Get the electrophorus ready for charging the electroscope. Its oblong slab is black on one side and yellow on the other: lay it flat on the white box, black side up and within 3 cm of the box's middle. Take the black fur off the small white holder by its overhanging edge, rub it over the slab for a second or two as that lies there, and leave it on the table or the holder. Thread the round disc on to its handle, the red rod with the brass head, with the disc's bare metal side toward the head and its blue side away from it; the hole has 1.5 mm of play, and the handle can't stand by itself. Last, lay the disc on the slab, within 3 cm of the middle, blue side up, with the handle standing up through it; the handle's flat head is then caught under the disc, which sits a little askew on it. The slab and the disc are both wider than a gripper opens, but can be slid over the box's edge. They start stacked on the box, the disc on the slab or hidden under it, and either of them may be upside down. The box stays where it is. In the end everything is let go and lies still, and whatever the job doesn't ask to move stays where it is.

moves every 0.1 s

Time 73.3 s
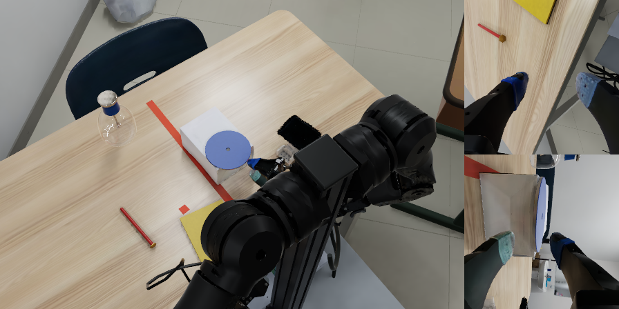C559 R509766403417515554487401508035e589718371 L490770328462571560557568455048e479695276

L515507476501512510500
L517513481501512510500
L517517487502512510500e531509491
L515518494501510509500e536510492
L513516496501507508500
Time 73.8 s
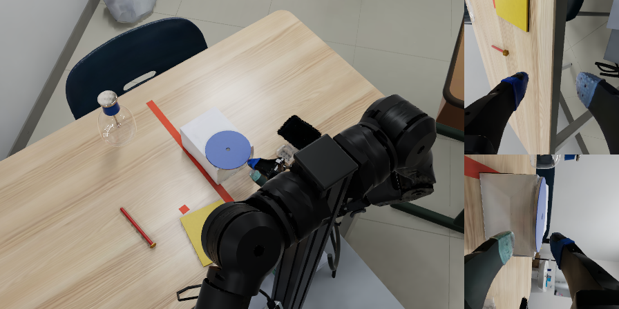C559 R509766403417515554487401508035e589718371 L496776323465561571533579449048e489698273

L512514498501506506500
L507509497499502503500
L506507497
L507507499500500501500
L505508500
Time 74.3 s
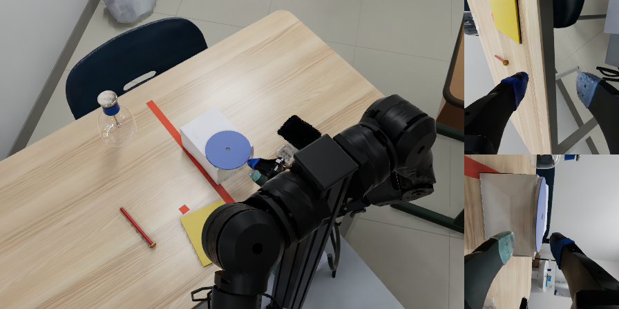C559 R509766403417515554487401508035e589718371 L499781323465558573526581448048e500700272

L505508499
L507508498499500500500
L506507499
L504505498500499501500
L503502498e517499501
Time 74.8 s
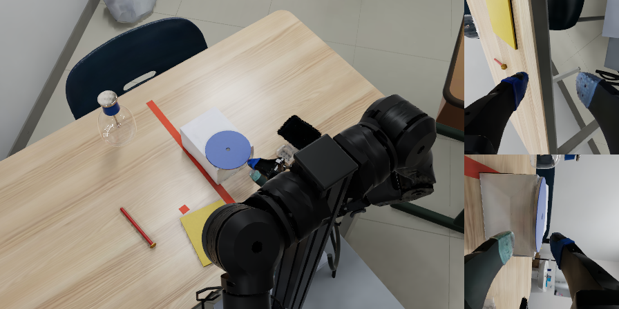C559 R509766403417515554487401508035e589718371 L500783324465557574525582448048e508701273

L502502496
L503501496
L501501496e497500499
L502501497e492500499
L501501498e491501499
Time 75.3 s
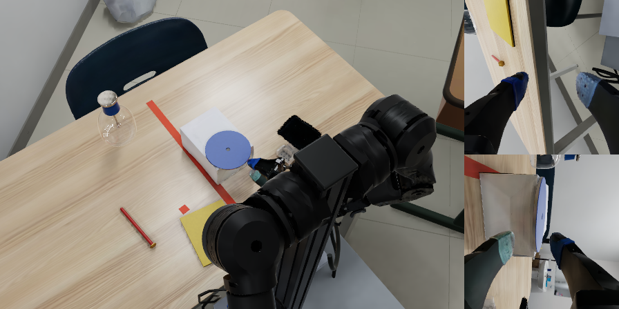C559 R509766403417515554487401508035e589718371 L501783323464558573526581448048e512701273

hold
L497500500
L501500499e493501499
L504501499e490501499
Le489501499
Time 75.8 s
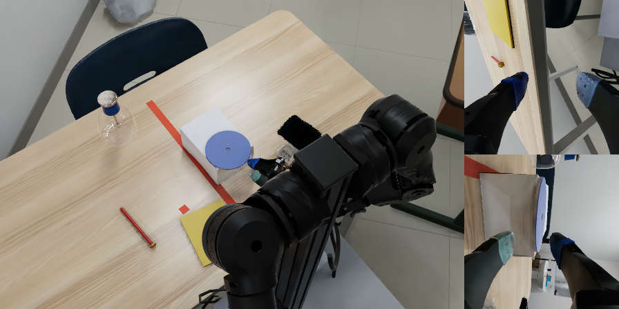C559 R509766403417515554487401508035e589718371 L502784323464559573526581448048e512701273

L498500501
L496500500
Le493501499
L503500499e490501499
Le489501499
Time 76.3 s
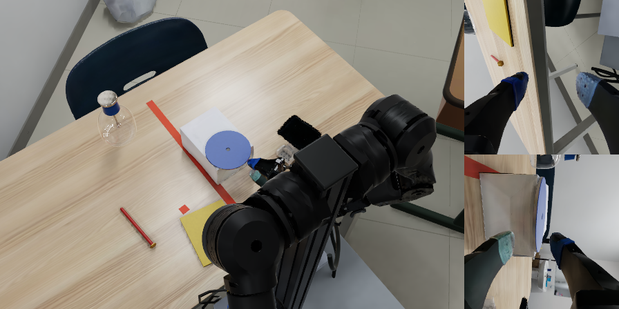C559 R509766403417515554487401508035e589718371 L502784323464559572526581447048e512701273

hold
L496500501
Le494501500
L504500499e491501499
Le490501499
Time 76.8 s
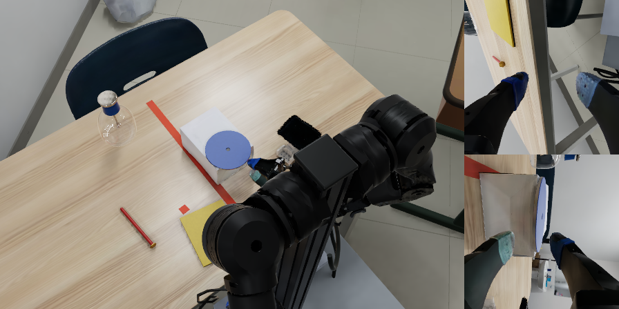C559 R509766403417515554487401508035e589718371 L500784323464558573525582448048e512700273

Le490501499
Le490501499
Le490501499
Le490501499
Le490501499
Le490501499
Le489501499
Le489501499
L494489498499497497500
L489478496499493494500
L485471499499490491500
L485473500497489489500
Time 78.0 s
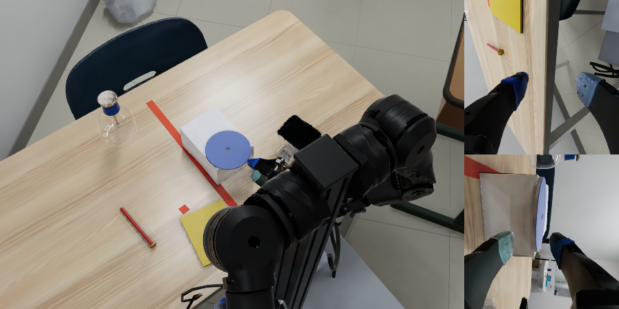C559 R509766403417515554487401508035e589718371 L497776323462564567540577450048e511694269

L485478512499489490500
L486485520498488490500
L486492527499487490500
L486494532500486490500
L486497533499486491500
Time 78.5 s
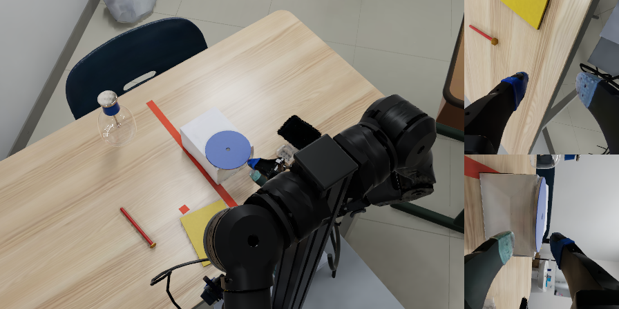C559 R509766403417515554487401508035e589718371 L491773332463576554564563456048e509693268

L486496536501485491500
L486497536501485491500
L486496537500484491500
L486496537500484491505
L486495538502484491505
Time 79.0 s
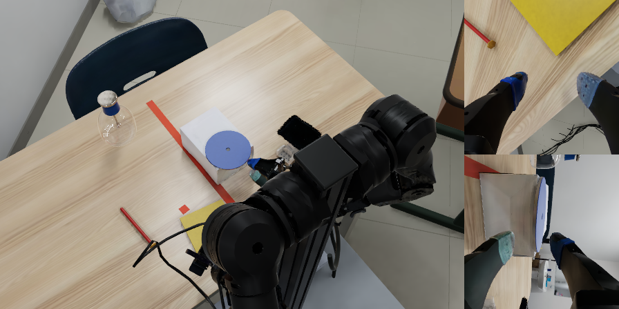C559 R509766403417515554487401508035e589718371 L486773346465585539584547472051e514706278

L486496538501484491508
L487496538501483490506
L487496539501483490508
L488498537500483490506
L488497538500483490507e489523546
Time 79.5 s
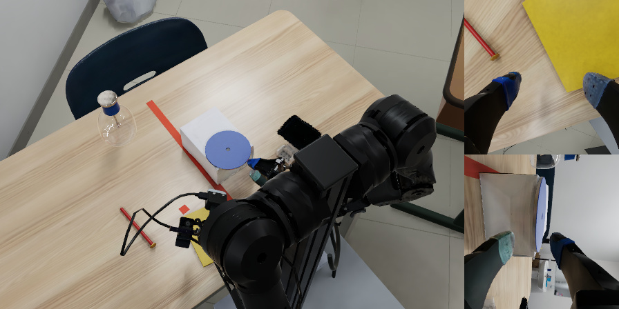C559 R509766403417515554487401508035e589718371 L481773361471592526595530498063e517719298

L489497538500484489500e482519545
L487496538500485491500
L489497538500484490500
L491498537500483489500e480506545
L491499537500483489500e475502541
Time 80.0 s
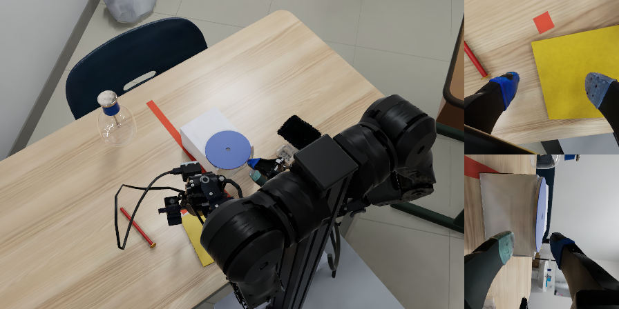C559 R509766403417515554487401508035e589718371 L477774376484597516596512527066e511724319

L492506532499485491500
L498513530499485491500
L506520522499488492500
L509523516500493495500
L506518507500497498500
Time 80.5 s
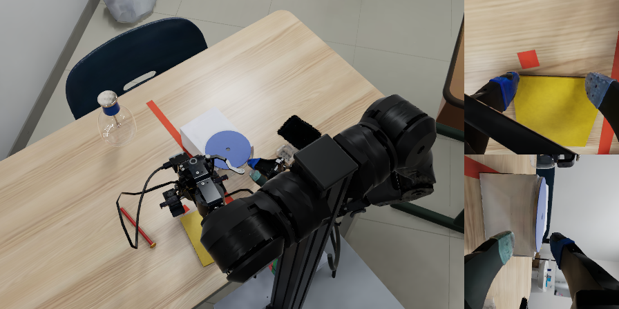C559 R509766403417515554487401508035e589718371 L478783386493599511588501547066e504723331

L504513503
L502507500e486501494
L503505496e485502490
L498505491
L499505490
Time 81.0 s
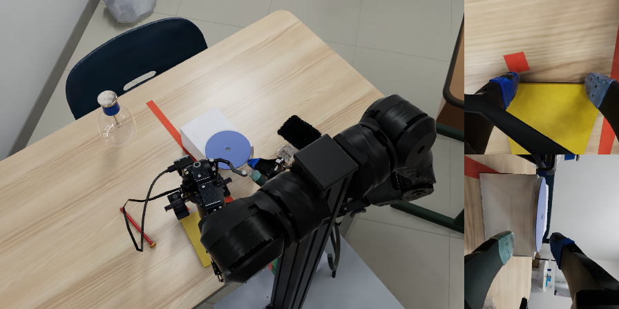C559 R509766403417515554487401508035e589718371 L480786386493599513589500546066e501724329

L504506488499501500500
L506507484498503499500e490502483
L507507481497504499500e487502480
L506507478497504499500
L507507475496504499500
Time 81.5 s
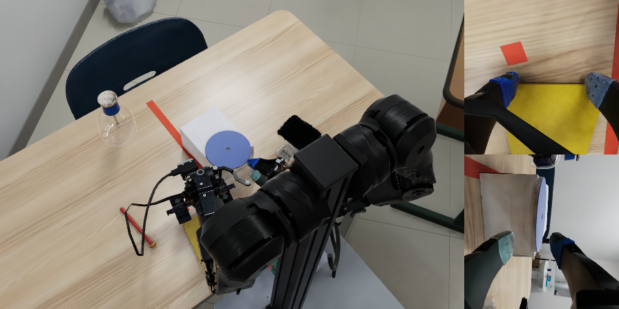C559 R509766403417515554487401508035e589718371 L481786384492598517590500543066e499724324

L508507474496504499500
L509507473495505499500e492500480
L509507473495505498500e490499480
L507507473495505498500
L507507473495504499500
